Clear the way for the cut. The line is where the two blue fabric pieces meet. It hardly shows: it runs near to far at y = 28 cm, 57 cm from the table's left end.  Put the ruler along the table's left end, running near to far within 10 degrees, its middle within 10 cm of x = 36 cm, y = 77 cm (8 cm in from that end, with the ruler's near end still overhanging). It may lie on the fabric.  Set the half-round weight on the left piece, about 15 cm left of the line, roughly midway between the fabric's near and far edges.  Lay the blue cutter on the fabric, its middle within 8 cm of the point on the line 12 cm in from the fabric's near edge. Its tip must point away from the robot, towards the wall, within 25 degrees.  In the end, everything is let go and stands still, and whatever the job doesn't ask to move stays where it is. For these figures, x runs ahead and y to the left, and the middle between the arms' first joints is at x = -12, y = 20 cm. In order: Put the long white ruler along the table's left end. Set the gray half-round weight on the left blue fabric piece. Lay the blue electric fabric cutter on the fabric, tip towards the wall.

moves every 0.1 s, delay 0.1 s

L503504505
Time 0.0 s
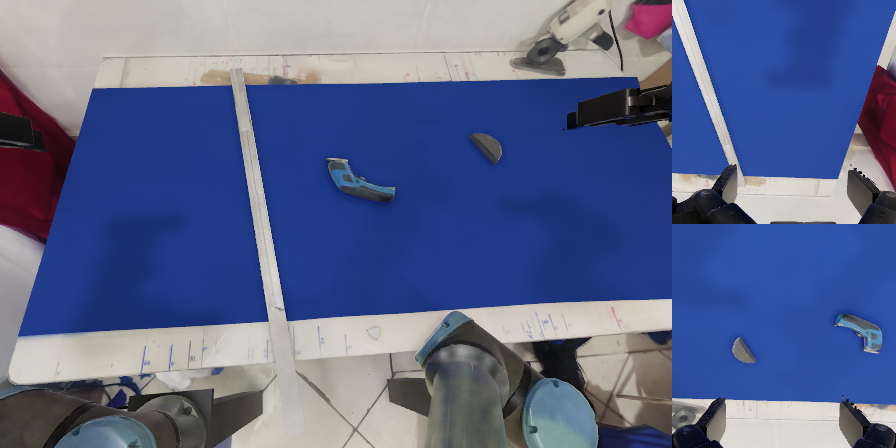C565 R591584331496587550401502489088 L403586316496588548401501490088

L511514517497500499500
L524530534494499497500
L537548549491499496500
L548565557489498496500
L556583559487498496500
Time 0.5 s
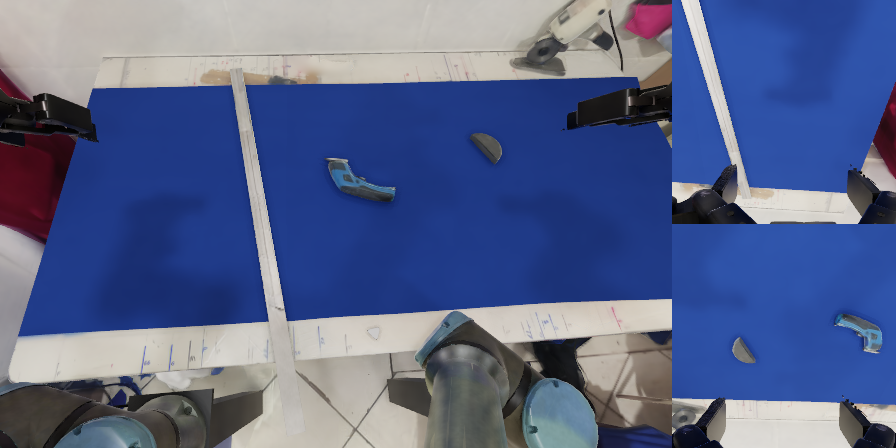C565 R591584331496587550401502489088 L412598329498591541401503489088

L562597554486497496500
L565608545485497496500
L565614533484496498500
L561616520484496499500
L554613507486496500500
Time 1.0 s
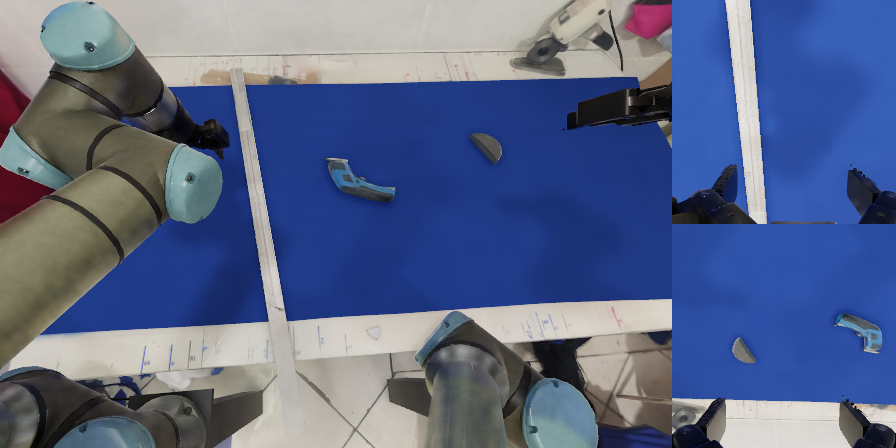C565 R591584331496587550401502489088 L440644350502598518402505482088

L545603497488496501500
L535587490489497501500
L525566489492498501500
L514541491495499501500
L506518496
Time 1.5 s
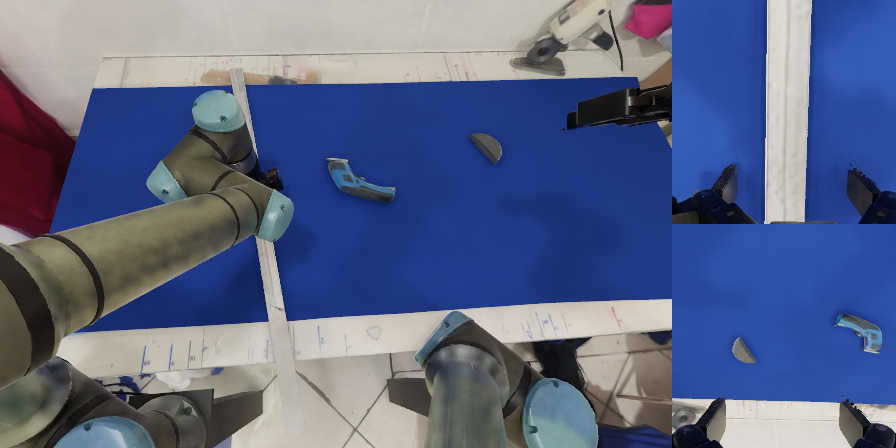C565 R591584331496587550401502489088 L458685349501600501403501477088

L502504499
hold
hold
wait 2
L500501500500500500469
L500502500500499500469
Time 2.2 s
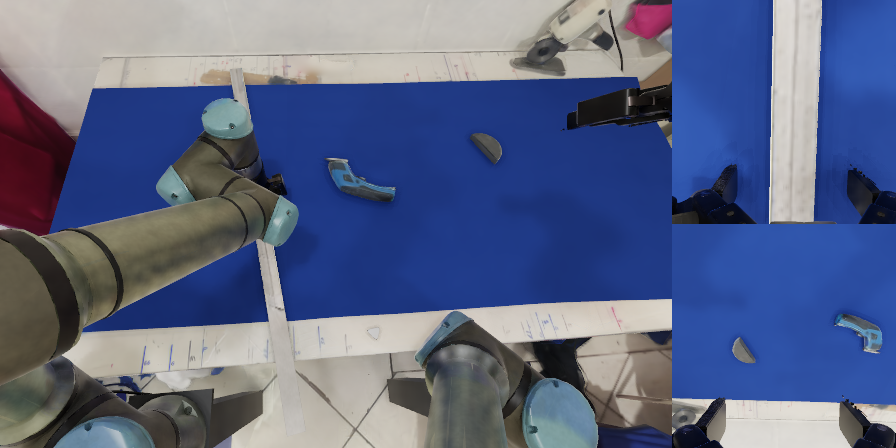C565 R591584331496587550401502489088 L459688348500600500403500477087

L500503501500499500470
L499504500500500500487
L499502500
L499502500
L499502500
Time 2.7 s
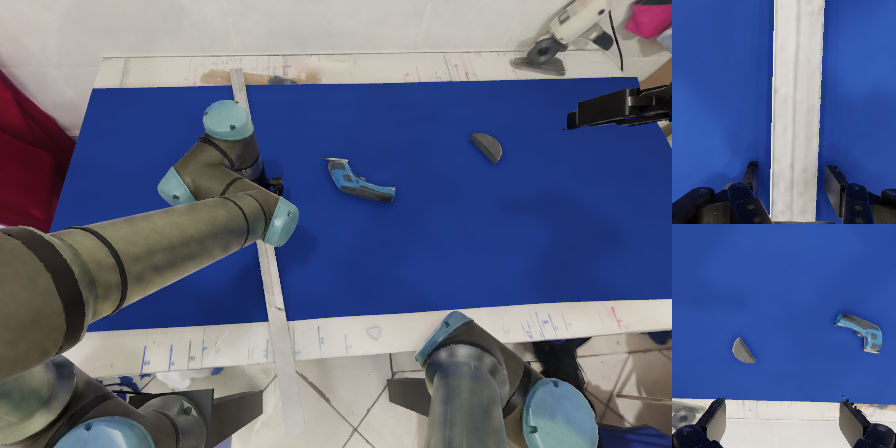C565 R591584331496587550401502489088 L459689348500600500403500476056

L499503500
L499503500
L499504499
L500500500
hold
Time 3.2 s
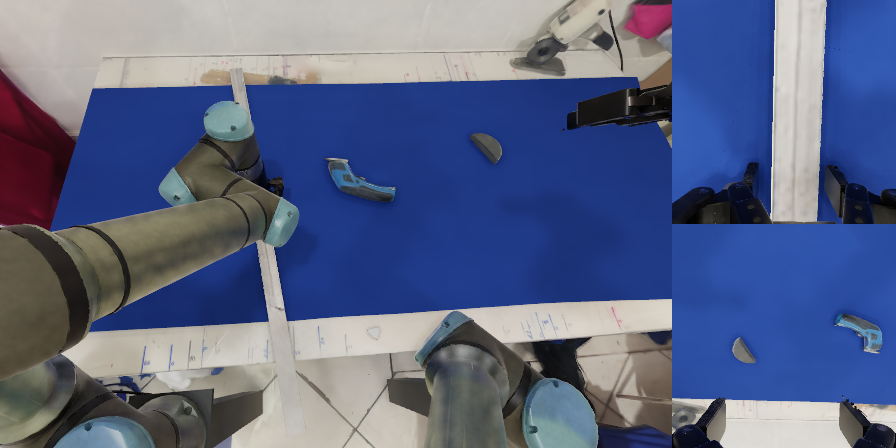C565 R591584331496587550401502489088 L459689348500600501403500476057

hold
hold
L500498500
L500497500
L500497500500500500460
L500497500501500500460
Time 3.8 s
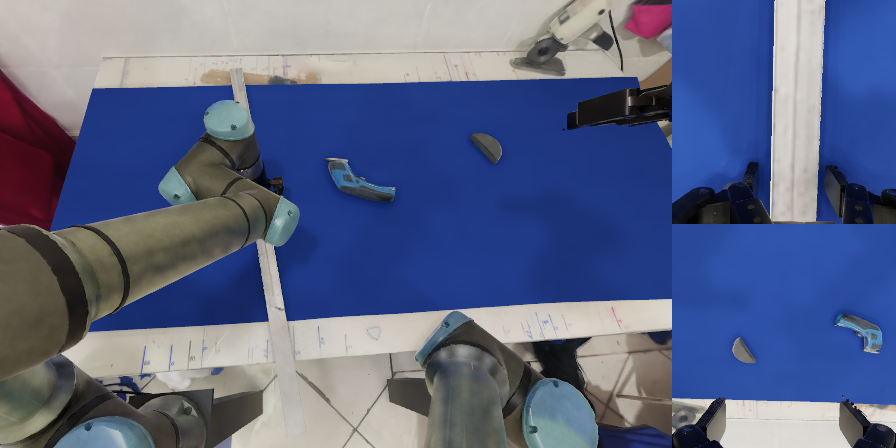C565 R591584331496587550401502489088 L459689348500600500403500476055

L500498500501500500460
L500498499500500500462
L500499500500500500463
L500499500500500500463
hold
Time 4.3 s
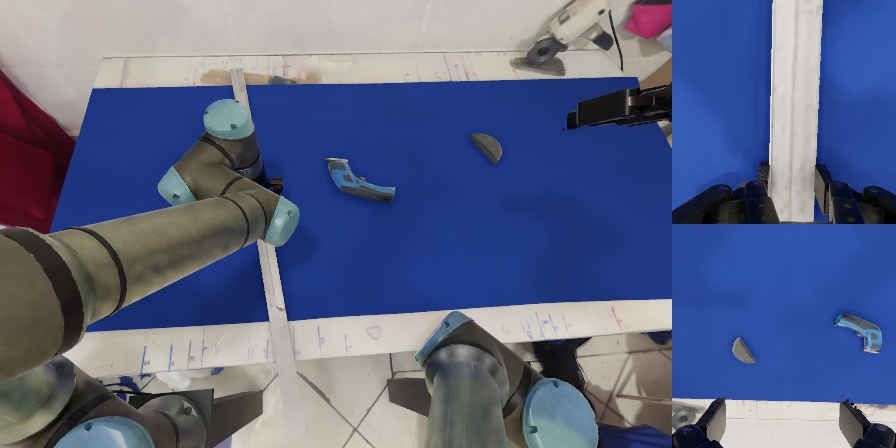C565 R591584331496587550401502489088 L459688348500600500403500476038

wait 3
L500494500
L500489500499500499490
L510483506499504499490
L520481513499508499490
L528479517500512500490
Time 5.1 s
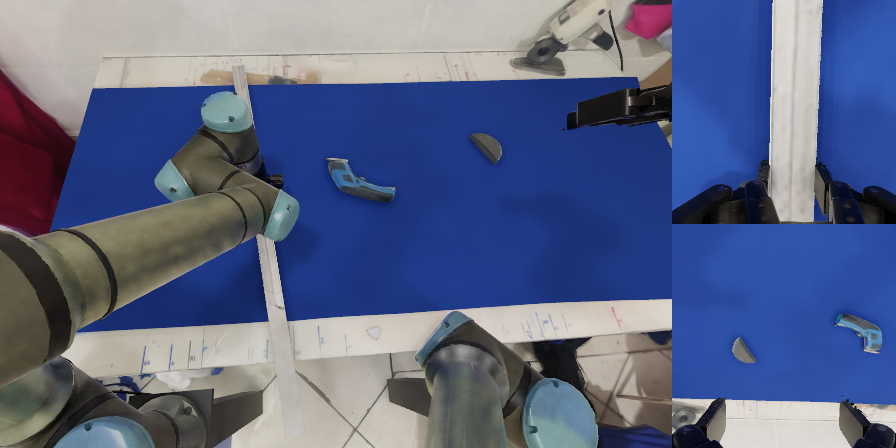C565 R591584331496587550401502489088 L461684349501600500402500479038

L528480517500513500490
L523485513500511500490
L517490510500509500490
L513494507500507500490
L511495507500506500490
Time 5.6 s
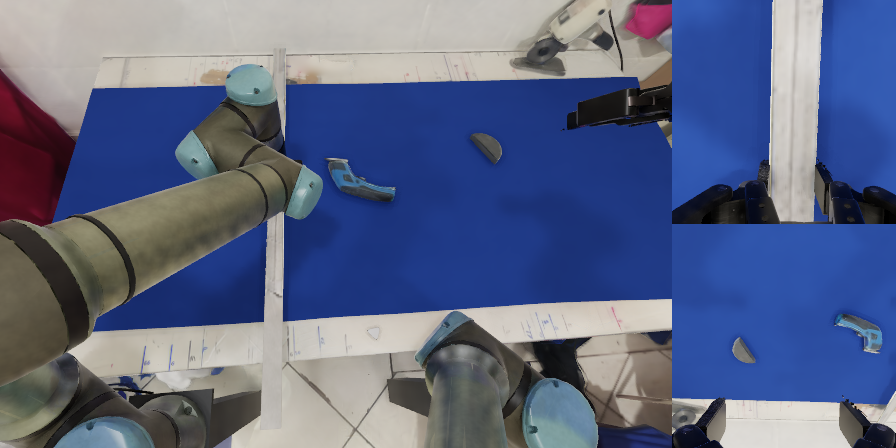C565 R591584331496587550401502489088 L471676356501600500400501496038

L510497506500506500490
L510500506500507501490
L509501505500506500490
L508501505500505500490
L507500505500505500490
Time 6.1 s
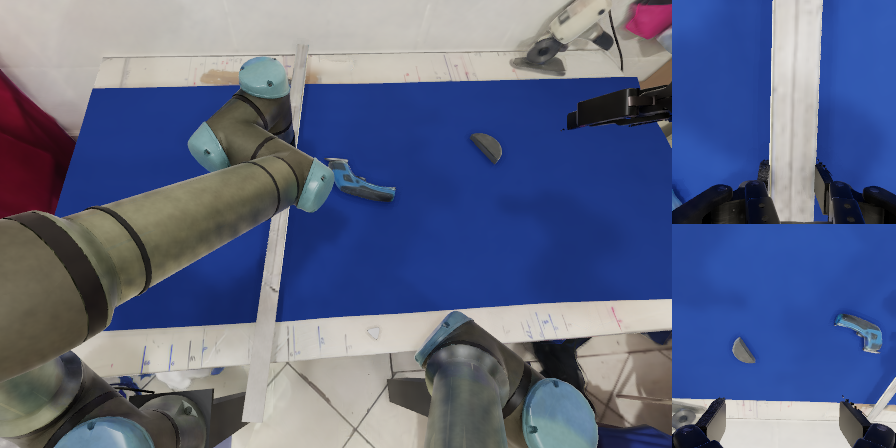C565 R591584331496587550401502489088 L476675358500600500400500506038

L508500506500506500490
L505501504500505500490
L505500503500505500490
L505498503500505500490
L506497503500506501490
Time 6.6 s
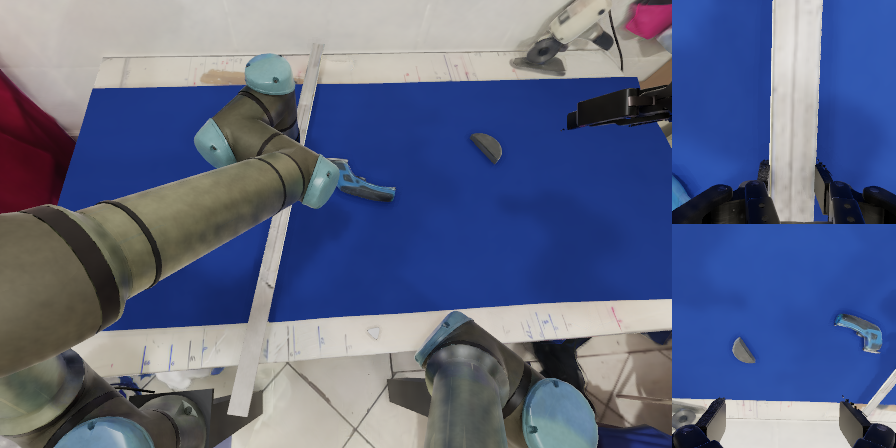C565 R591584331496587550401502489088 L478675360501600500401501514038

L505498503499505500490
L504499503499505500490
L504499503500504500490
L502499502500503501490
L503498502500503500490
